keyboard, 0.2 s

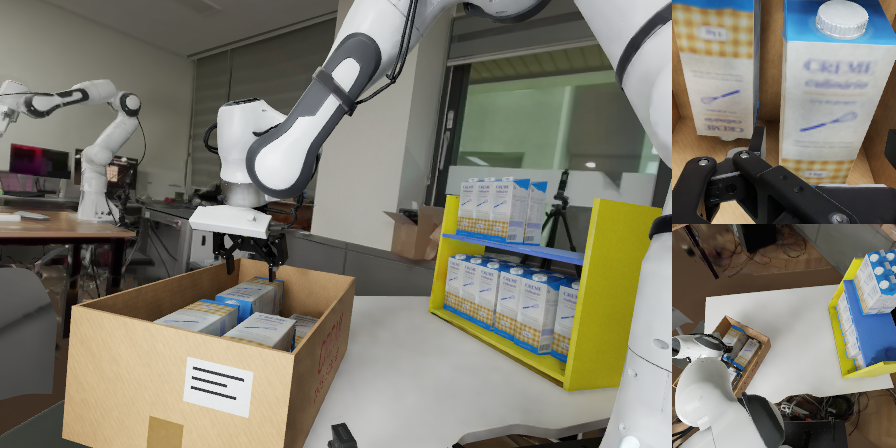R -153 182 725, 7 93 35, -98 1 18, 87. Camera 359, 1 7 100, 99 -12 0

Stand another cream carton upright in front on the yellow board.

> a1 f5
